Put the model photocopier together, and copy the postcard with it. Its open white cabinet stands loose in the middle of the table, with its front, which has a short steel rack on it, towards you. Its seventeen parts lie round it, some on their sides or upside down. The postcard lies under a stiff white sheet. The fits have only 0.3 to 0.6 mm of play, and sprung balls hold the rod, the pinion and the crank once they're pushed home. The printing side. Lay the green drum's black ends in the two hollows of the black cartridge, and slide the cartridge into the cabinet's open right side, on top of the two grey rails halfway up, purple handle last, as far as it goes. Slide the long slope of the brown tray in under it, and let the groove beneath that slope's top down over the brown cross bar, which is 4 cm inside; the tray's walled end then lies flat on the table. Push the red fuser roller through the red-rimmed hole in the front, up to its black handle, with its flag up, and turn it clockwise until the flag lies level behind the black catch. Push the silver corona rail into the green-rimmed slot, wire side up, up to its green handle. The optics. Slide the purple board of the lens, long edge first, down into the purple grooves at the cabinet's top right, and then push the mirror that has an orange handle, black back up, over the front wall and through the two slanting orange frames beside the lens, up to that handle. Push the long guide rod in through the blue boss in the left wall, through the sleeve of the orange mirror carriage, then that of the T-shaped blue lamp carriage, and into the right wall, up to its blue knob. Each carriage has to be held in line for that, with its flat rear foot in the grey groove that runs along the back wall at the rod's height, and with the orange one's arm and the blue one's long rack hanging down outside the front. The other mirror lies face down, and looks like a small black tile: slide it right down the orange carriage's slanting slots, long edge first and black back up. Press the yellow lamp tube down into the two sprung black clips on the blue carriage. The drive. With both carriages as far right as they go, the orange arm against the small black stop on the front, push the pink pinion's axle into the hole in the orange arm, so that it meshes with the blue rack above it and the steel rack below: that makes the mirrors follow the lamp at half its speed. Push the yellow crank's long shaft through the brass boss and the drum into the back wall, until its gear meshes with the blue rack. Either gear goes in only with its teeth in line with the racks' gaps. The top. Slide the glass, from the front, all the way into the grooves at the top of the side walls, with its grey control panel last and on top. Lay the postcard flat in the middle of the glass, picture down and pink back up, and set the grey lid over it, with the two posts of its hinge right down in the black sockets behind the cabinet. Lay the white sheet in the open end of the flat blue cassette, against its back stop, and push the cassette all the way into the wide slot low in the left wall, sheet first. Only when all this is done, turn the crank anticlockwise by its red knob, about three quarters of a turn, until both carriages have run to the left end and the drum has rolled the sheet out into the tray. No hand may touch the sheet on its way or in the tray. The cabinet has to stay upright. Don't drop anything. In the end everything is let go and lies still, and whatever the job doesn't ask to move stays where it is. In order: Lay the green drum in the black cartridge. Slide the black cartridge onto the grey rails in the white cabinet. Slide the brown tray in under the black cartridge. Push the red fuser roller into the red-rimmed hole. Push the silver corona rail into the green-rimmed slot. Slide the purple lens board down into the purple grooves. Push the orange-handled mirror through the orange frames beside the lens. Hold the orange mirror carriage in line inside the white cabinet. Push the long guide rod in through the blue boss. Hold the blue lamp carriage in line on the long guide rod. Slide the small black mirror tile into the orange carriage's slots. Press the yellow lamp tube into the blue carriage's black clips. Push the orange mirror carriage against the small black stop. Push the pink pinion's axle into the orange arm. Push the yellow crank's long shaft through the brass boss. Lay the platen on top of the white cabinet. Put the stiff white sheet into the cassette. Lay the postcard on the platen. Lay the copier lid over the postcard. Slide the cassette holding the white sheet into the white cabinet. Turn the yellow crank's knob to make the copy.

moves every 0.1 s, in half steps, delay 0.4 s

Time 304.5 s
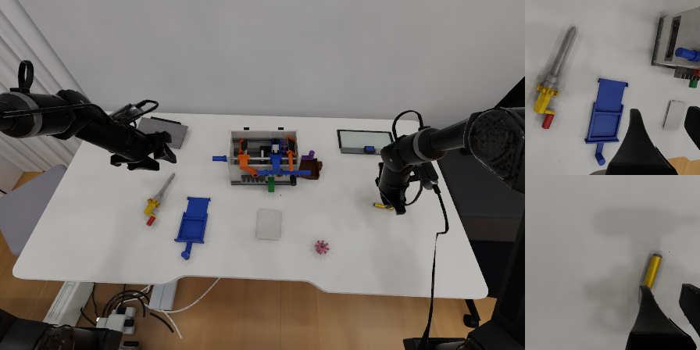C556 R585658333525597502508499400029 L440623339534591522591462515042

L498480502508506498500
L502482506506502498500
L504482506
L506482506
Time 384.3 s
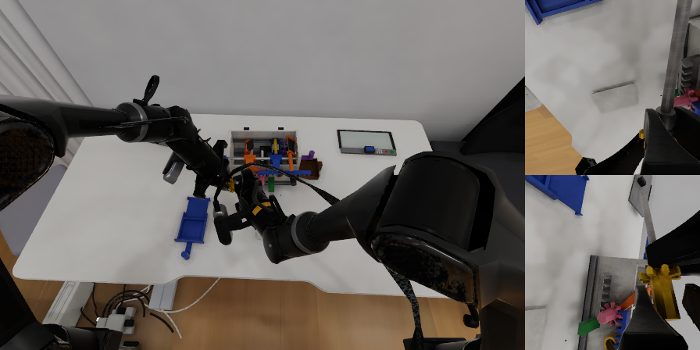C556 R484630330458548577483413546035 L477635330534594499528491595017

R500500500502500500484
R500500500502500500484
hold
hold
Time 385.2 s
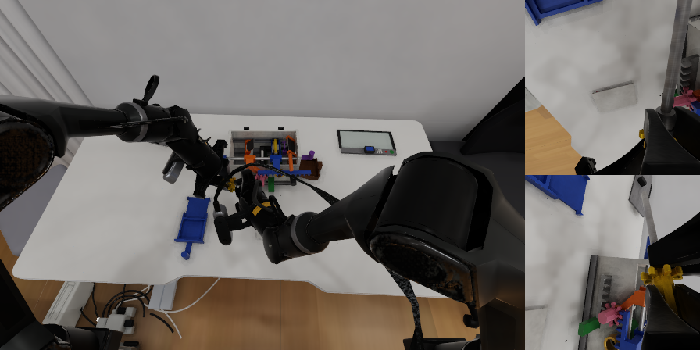C556 R484630330458548577483412545017 L477635330534594499528490595017

R500496500
R500494500
R500494500
R500496500
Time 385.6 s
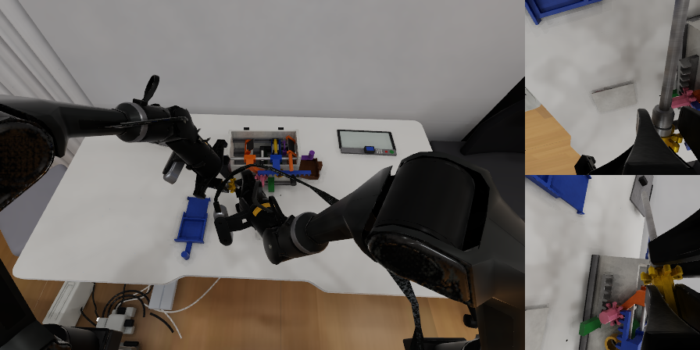C556 R484631330458548577482413545017 L477635330534594500528490596030

R500496502
R500496502
R500496500
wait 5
R508490490 L488472499
R513482477500500502490 L478446499
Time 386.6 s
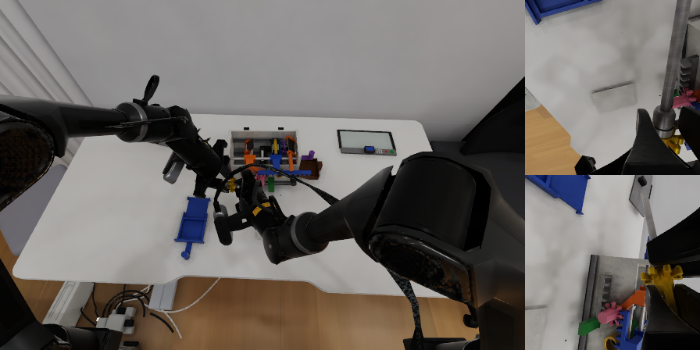C556 R484631330458548577483412545017 L477635330534594500528490596030

R511482479 L478448497
R503458486502502508490 L464452498506514504500
R500434494505502514490 L452456502514526507500
R498416496507504520490 L450468504518534507500
R500412496505504522490 L454486500516534507500
R500416494505504524490 L460498496514532507500
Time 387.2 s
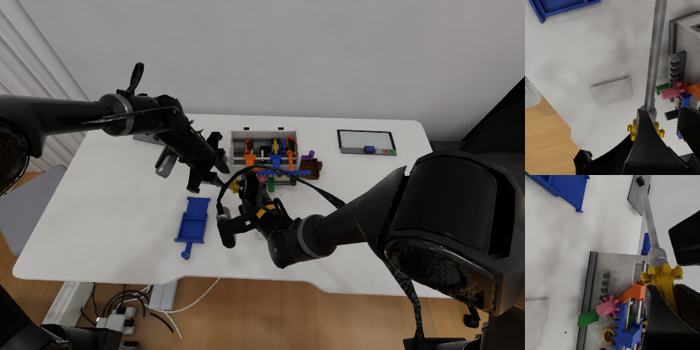C556 R486627327458547577483412544017 L474627331534594501528489595030

R504416494501508530490 L462502498516534507500
R508416490498510536490 L460500502518536507500
R506436492495510530490 L466500502516530507500
R512446495492514534490 L464504502518530507500
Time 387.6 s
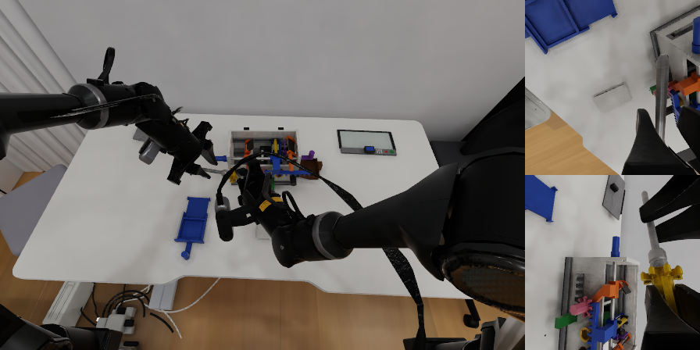C556 R486614328455540580492409541017 L467622333533594505542480589030

R516452497488518539490 L458506502518534507500
R524460499482524545490 L450508500520540509500
R526462501480528551490 L444512499523544511500
R530468505478530553490 L442514499523544511500
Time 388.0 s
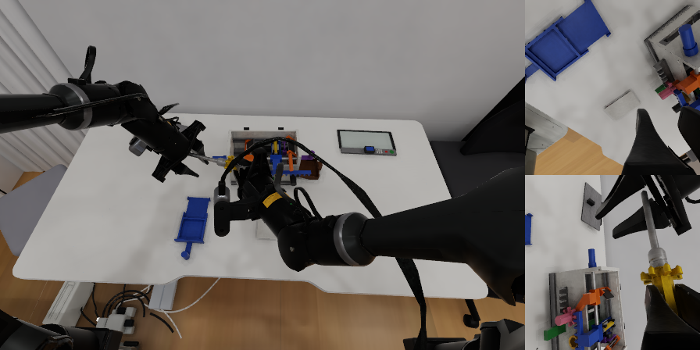C556 R486603325451534580506409542017 L462621334532594509557473577030

R539472512478534553490 L440516497521544511500
R545478518476540551490 L440516495521544513500
R547484518476542551490 L442514495521544511500
R534508498474530541490 L452502506526544509500
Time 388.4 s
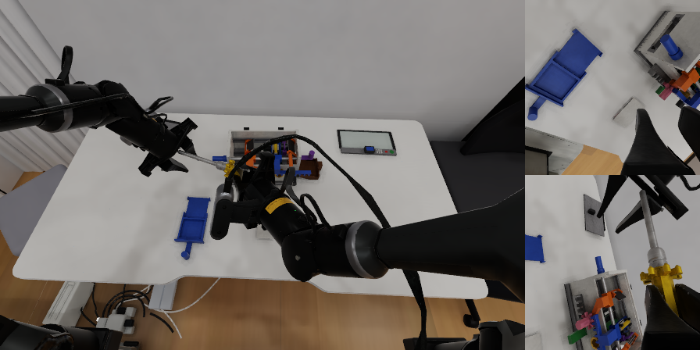C556 R486601320450536579522417552017 L456619336533593517571464560031

R526520491474524537490 L455496512528544507500
R521522485474522537490 L455496512528542507500
R519520483474524537490 L454496510528542507500
R519520483476524537490 L470498505518528505500
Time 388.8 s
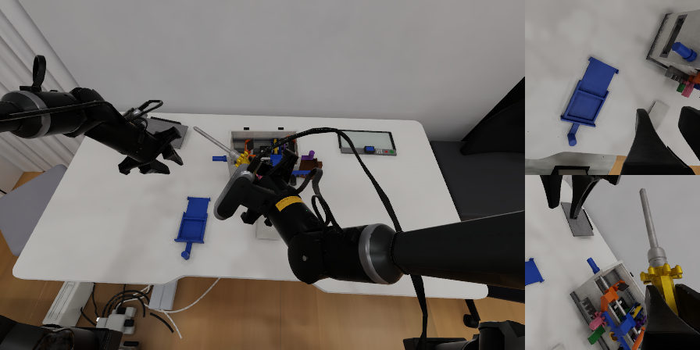C556 R493598322458533584554435553017 L446621336532593519585463537031

R519520483476524537490 L488500501510516504500
R519522483476526537490
R519522483476526535490 L502502496
R521522483478526535490 L502502496
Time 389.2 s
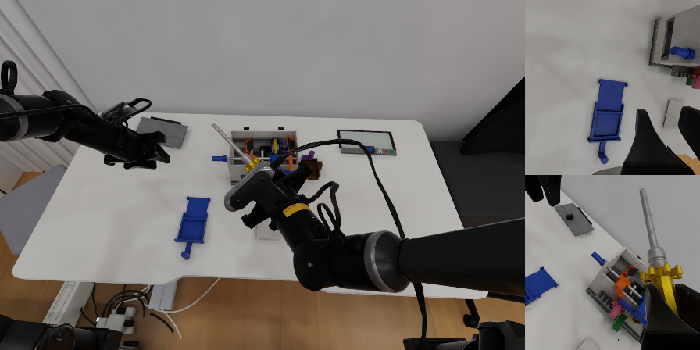C556 R498602320463538585575458551017 L437620339535590527592462507031

R521524483478526535490 L502502496
R521528483478528535490
R521530483478530535490
R523542483477532531490
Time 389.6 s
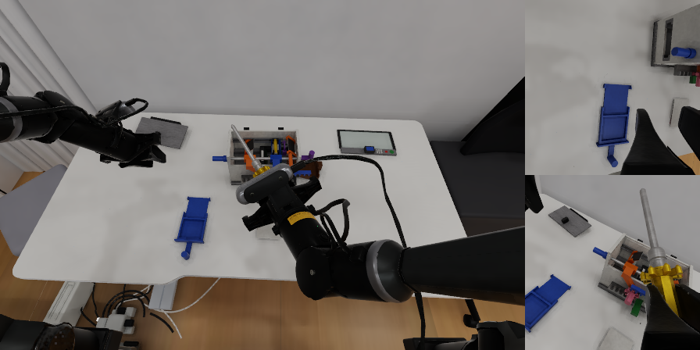C556 R501605317468543585588480543017 L436620339535590527592462505031

R525556481477532527490
R523576483477530517490
R521588483478526509490
R517590485482522503490
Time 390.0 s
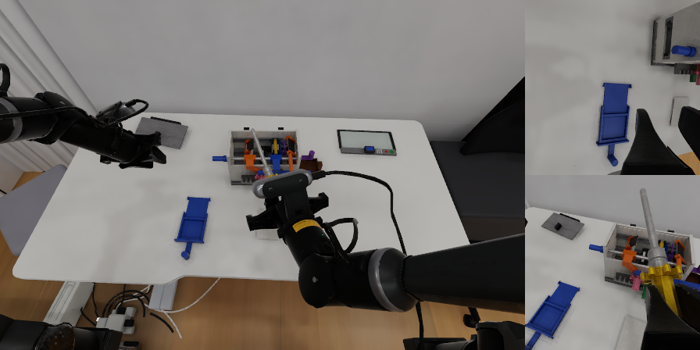C556 R505608315473546585595501530017 L437620338536590527592462505031

R511590487486518497490
R506590492488514491490
R502590496489510488490
R498562498494506492490
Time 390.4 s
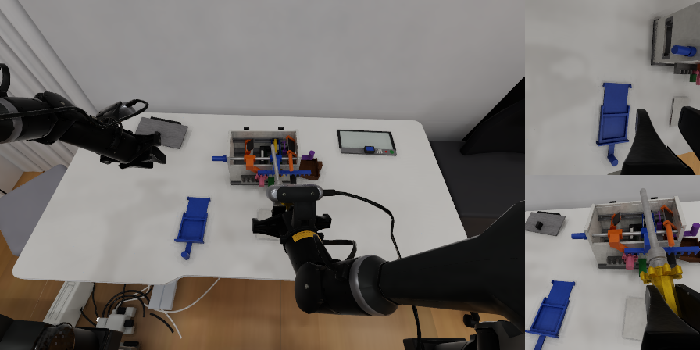C556 R509621312483555582598514511017 L437620338536590527592462505031

R498562498494504492490
R496562498496504490490
R498564498496504490490
R498556500496504490490
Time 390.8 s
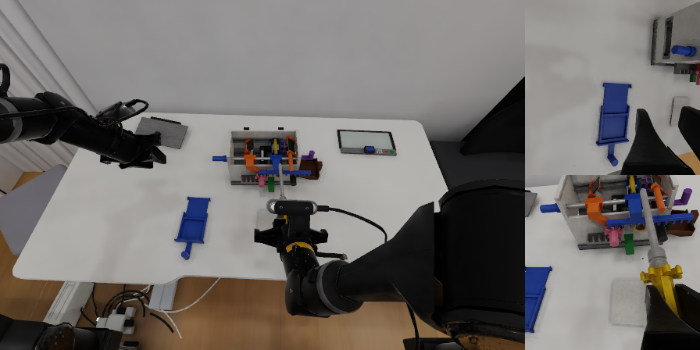C556 R511633311491560579600509504017 L437620338536590527592462505031

R498548500498502492490
R498540500498502492490
R500530500
R498522506
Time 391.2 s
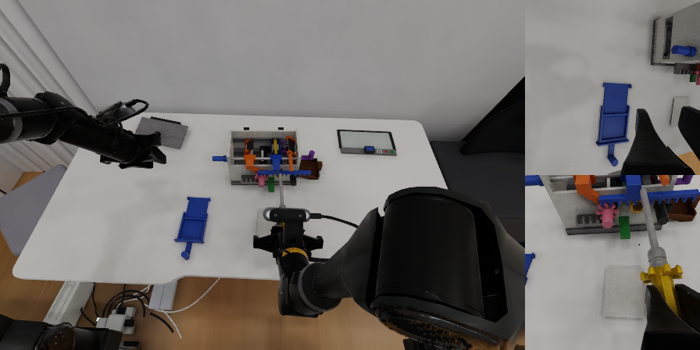C556 R511643310496563578600504502017 L437620338536590527592462505031

R498518510
R499518514
R499520516
R499520516500498496490
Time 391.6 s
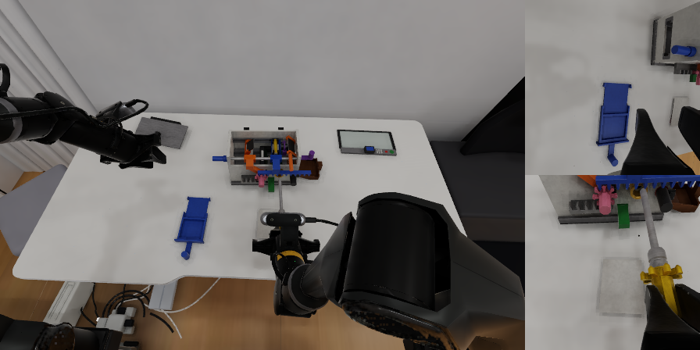C556 R511648310498564577600500502017 L437620338536590527592462505031

R497516514
R496512508
R496510504
R496510502
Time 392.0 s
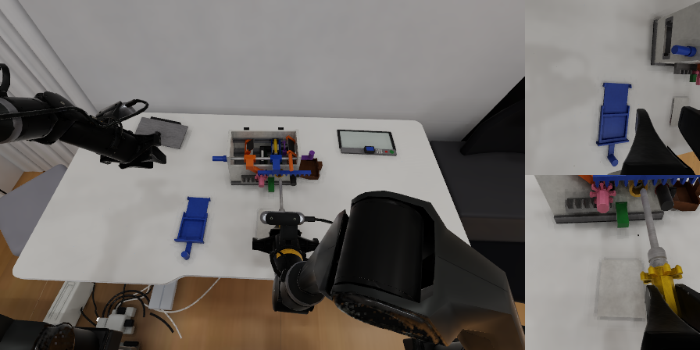C556 R511650312500564577600500501017 L437620338536590527592462505031

R496510502
R496508502
R496506502
R498504500
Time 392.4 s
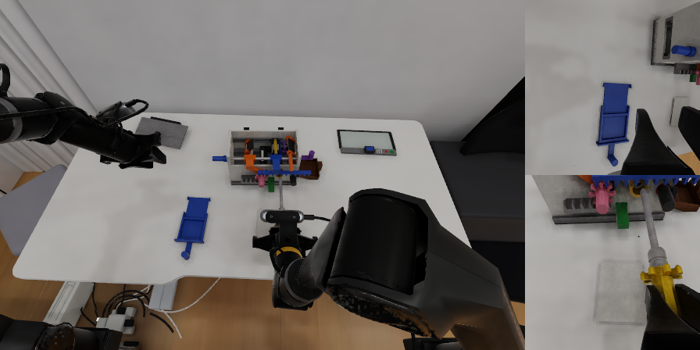C556 R511651313500564577600500501017 L437620338536590527592462505031

hold
hold
hold
hold
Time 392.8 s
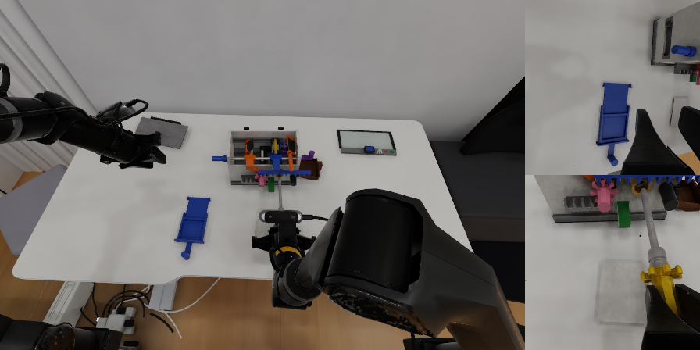C556 R511651313499564577600499501017 L437620338536590527592462505031

R500500506496502500490
R499500512494502500490
R499498516492502500490
R498496510494502502490
R498494510
R499494512
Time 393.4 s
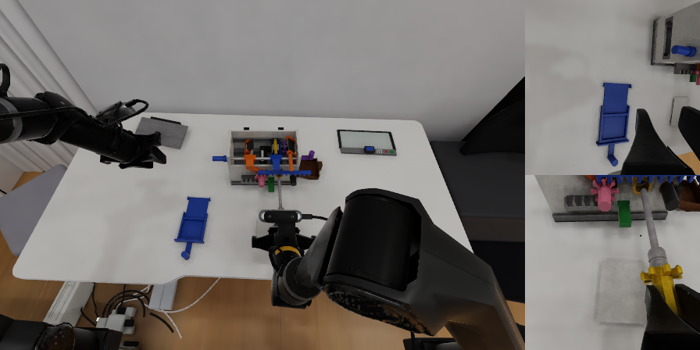C556 R511652314500565576600498502017 L437620338536590527592462505031

R497494514
R494494510
R494494504
R494494500
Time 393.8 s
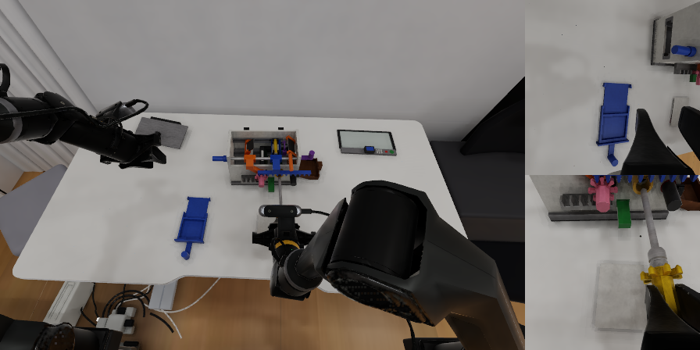C556 R511652316501566575600498501017 L437620338536590527592462505031

R494494500
R496494500
R496494500
R496496500
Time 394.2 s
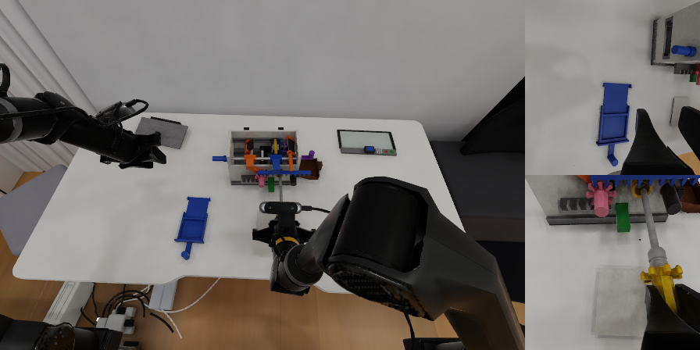C556 R511652317501567575600498501017 L437620338536590527592462505031

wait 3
R498498506
R499496512
R499496514
R499496516
R499498516
R499500512
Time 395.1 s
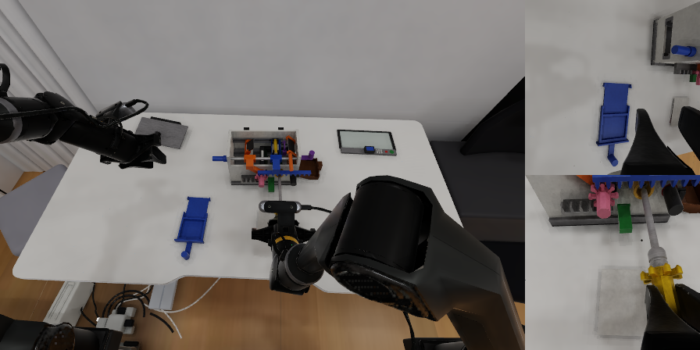C556 R511652318500567574600499500017 L437620338536590527592462505031

R500500506
hold
hold
hold
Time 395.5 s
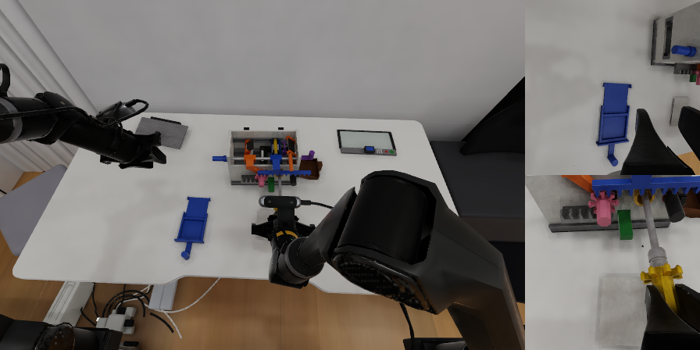C556 R511651320500567574600500500017 L437620338536590527592462505031

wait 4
R500502504
R500504508
R500502510
R500502510
R500504510
R500502510
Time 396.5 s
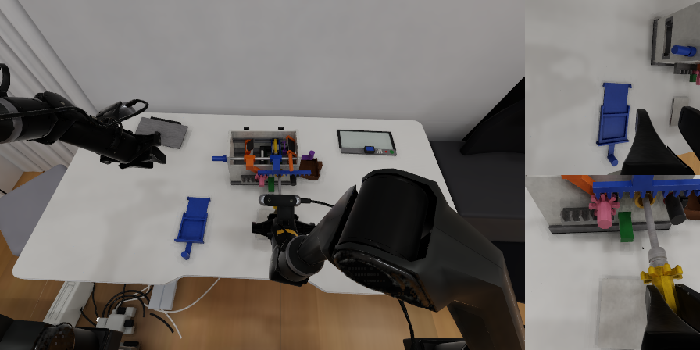C556 R511651321500567574600499501017 L437620338536590527592462505031

R500502510
R500502510
R501502512
R501500514
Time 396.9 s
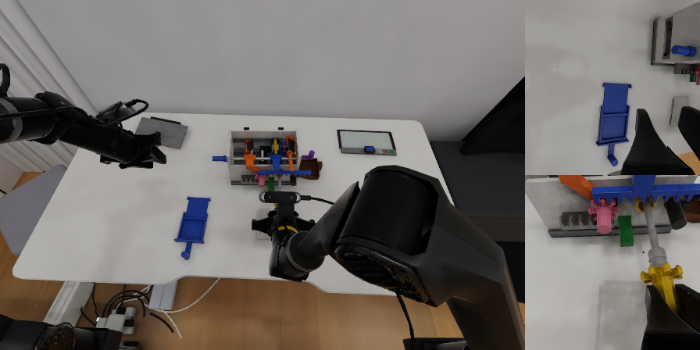C556 R511651323500567574600500501017 L437620338536590527592462505031

R500502510
R500502506
hold
hold
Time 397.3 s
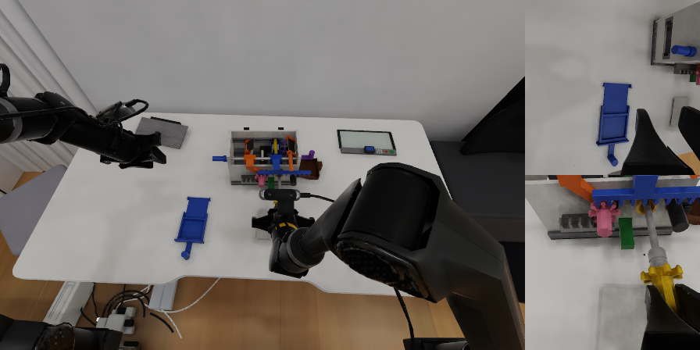C556 R511651324500567574600500501017 L437620338536590527592462505031

hold
R501502518
R500502536
R500500548
R500500548
R500500532
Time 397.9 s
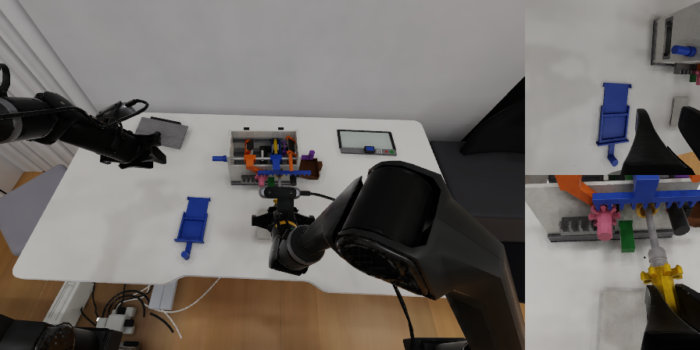C556 R511651325500567574600500501017 L437620338536590527592462505031

R499500528
R499500528
R499502528
R501500522
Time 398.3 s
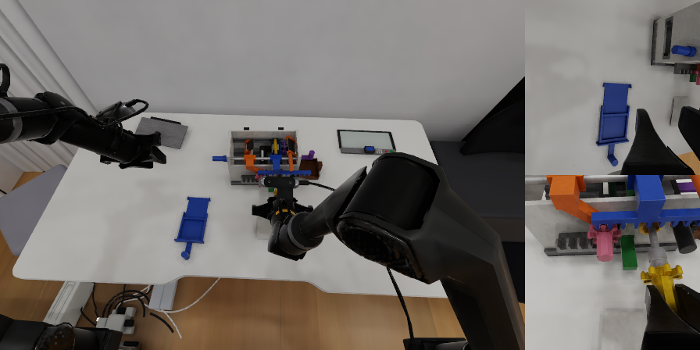C556 R511651333500567574600500500017 L437620338536590527592462505031

R501500518
R499500518
R499502514
R501502514
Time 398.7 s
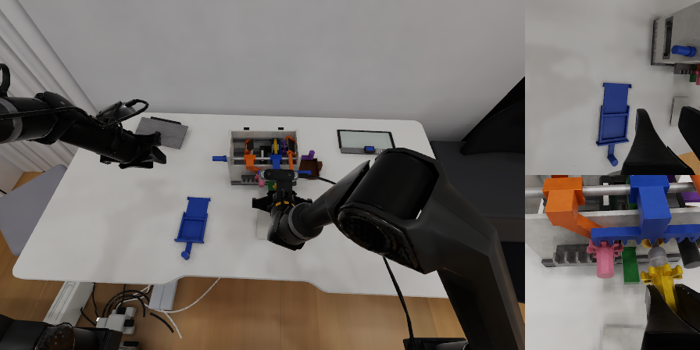C556 R511651337500567574600500500017 L437620338536590527592462505031

R501500514
R499500512
R500500508
R500500506
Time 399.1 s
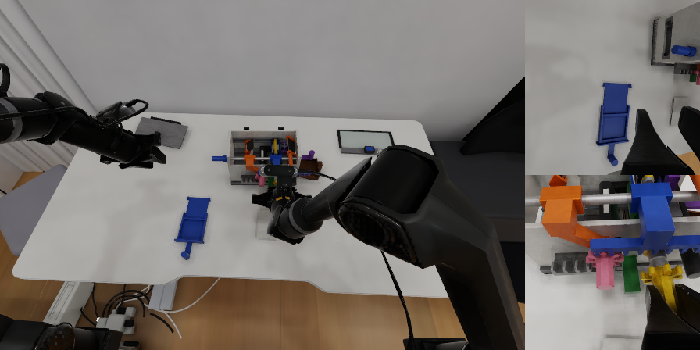C556 R511651339500567574600500501017 L437620338536590527592462505031

hold
hold
R500500510
R501498516
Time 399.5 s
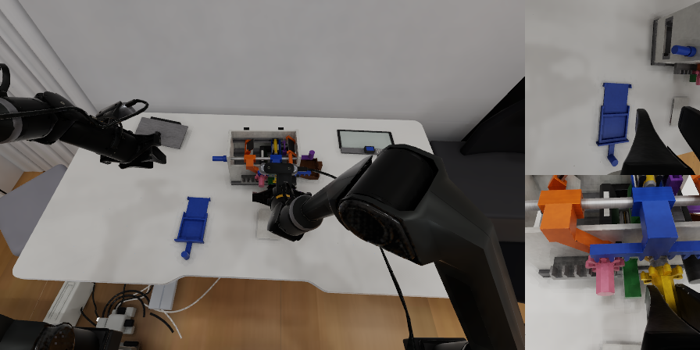C556 R511652341500567574600499501017 L437620338536590527592462505031

R501498516
R501498518
R501496518
R501496518
R501496512
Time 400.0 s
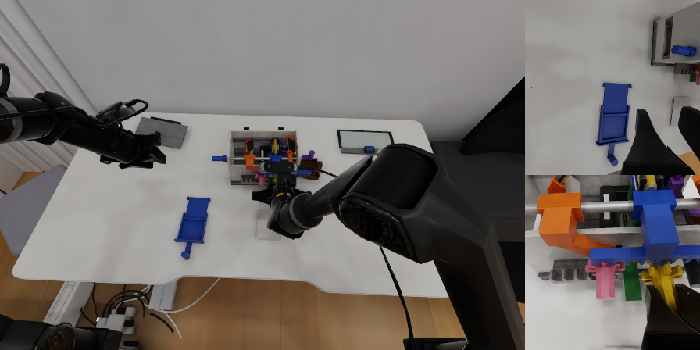C556 R511652342500567574600500501017 L437620338536590527592462505031

R500496510
R500496510
R500496510
R500496508
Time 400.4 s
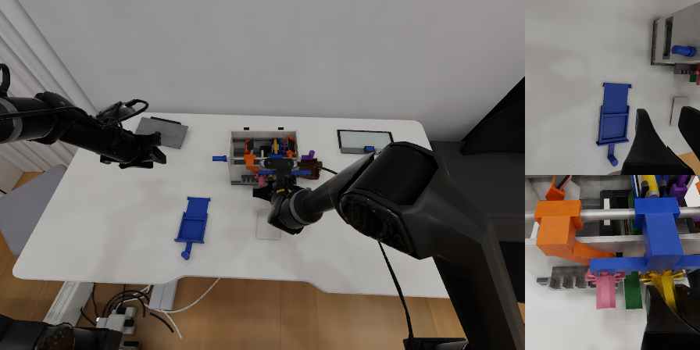C556 R511652344499568574600499501017 L437620338536590527592462505031

R500496508
R500496508
R500496508
R500496506
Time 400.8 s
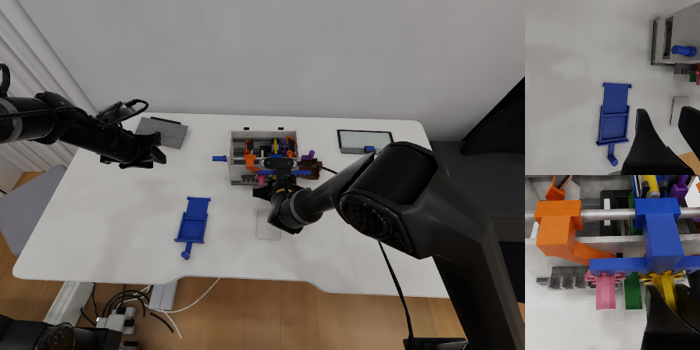C556 R511652344499568574600499502017 L437620338536590527592462505031

R500496506
R500496506
R500496506
R500496506
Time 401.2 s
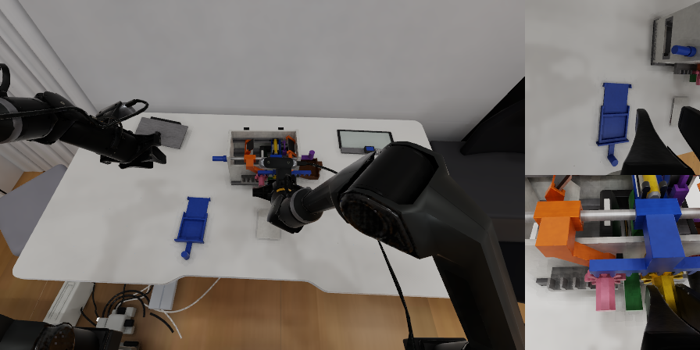C556 R511652344500568573600499502017 L437620338536590527592462505031

R500496506
R500496506
R500496506
R500496506
R500498504
R500498502500500500490
R500498502500500500514
R500498502500500500511
R500498502500500500508
R500506490
R499506488
R500506490
R502506490
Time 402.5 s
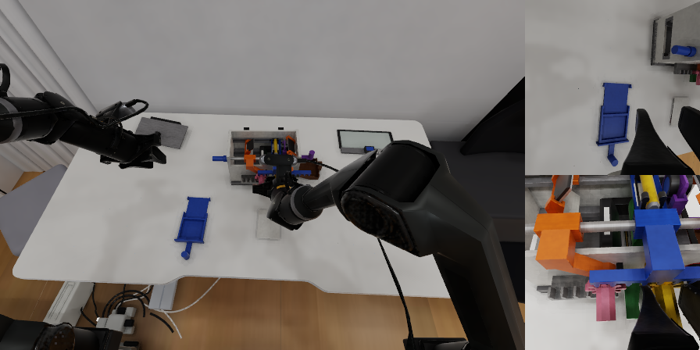C556 R511651346500567574600500501027 L437620338536590527592462505031

R504504492
R505476474
R502448458
R504412462
R511392473
R542394504502502500525
R569406527500502500525
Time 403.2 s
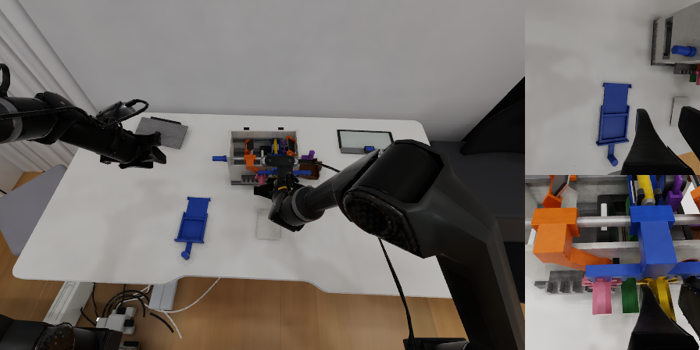C556 R511648343500568573600499502027 L437620338536590527592462505031

R582444538500502500512
R586474542
R578494540
R551498528
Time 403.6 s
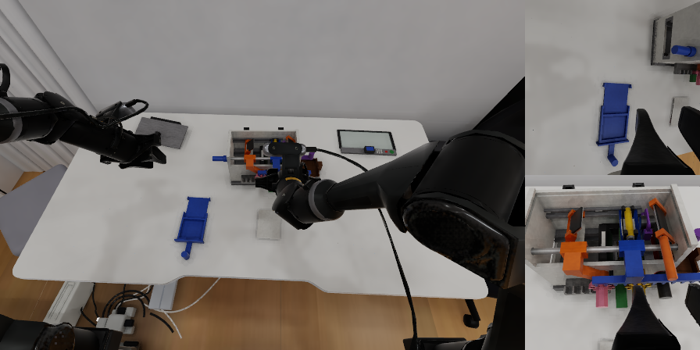C556 R514632341500567575600499501046 L437620338536590527592462505031

R549506528500498500500
R556514531
R566520537
R553520527
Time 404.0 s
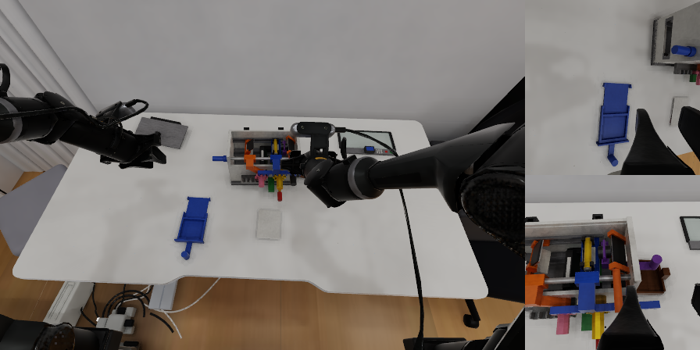C556 R530627349502567574600499499052 L437620338536590527592462505031

R551530526498500500500
R555536527
R564542533500500500500
R551532528
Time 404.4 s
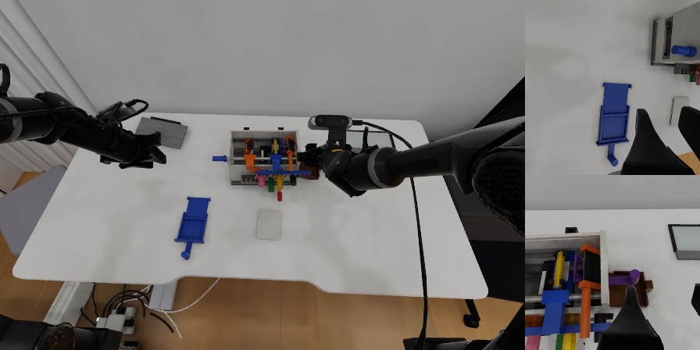C556 R540628355502566575600499499052 L437620338536590527592462505031

R549530530
R554530535
R564534543502502500500
R550526536
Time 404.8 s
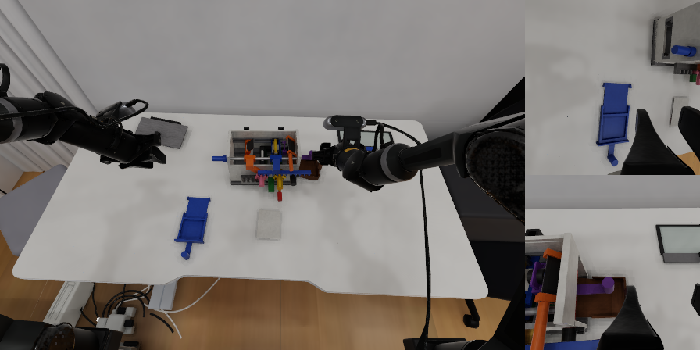C556 R549634359502566575600499498052 L437620338536590527592462505031

R548526538
R554528541506500502500
R564534547506502502500
R550524538
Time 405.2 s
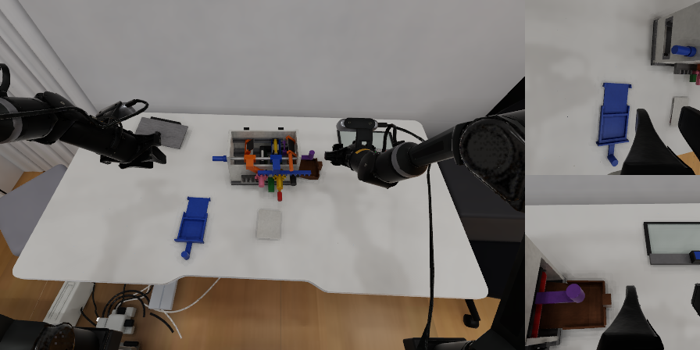C556 R558640363503567574600498498052 L437620338536590527592462505031

R550524538
R554526541
R562532545
R552526536504502500500
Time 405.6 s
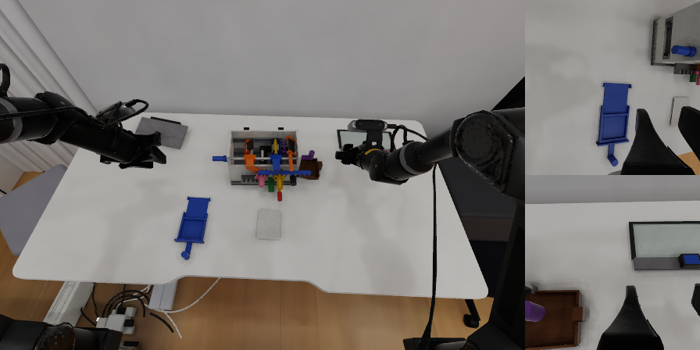C556 R566645368503567574600499497052 L437620338536590527592462505031

R543522530
R537518528
R535516526
R531514523
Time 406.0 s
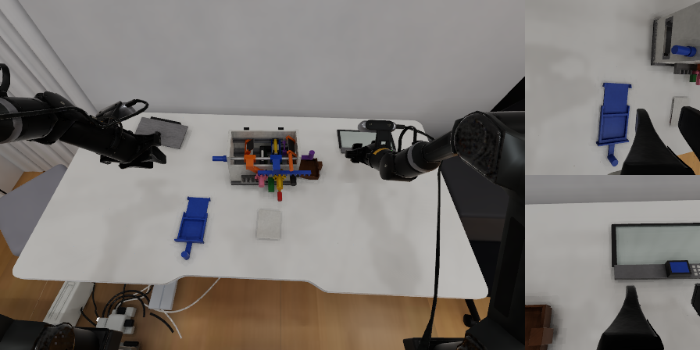C556 R575650373503566575600499497052 L437620338536590527592462505031

R527514519502500500500
R521512515
R519510513
R519508513
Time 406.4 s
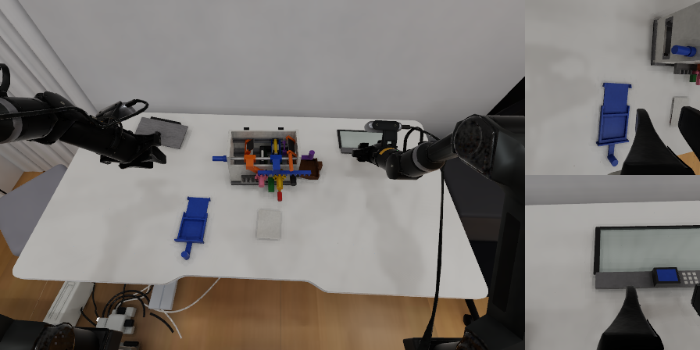C556 R581654377504565576600499496052 L437620338536590527592462505031

R519508515
R519510513
R514508509
R510504508
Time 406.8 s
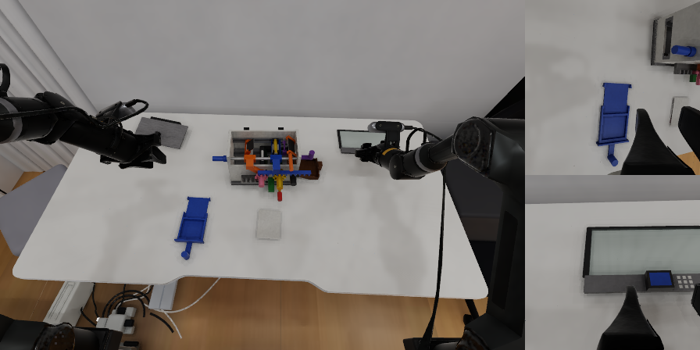C556 R584656378503565576600498497052 L437620338536590527592462505031

R506502506
R504500506
R504502506
R504502504
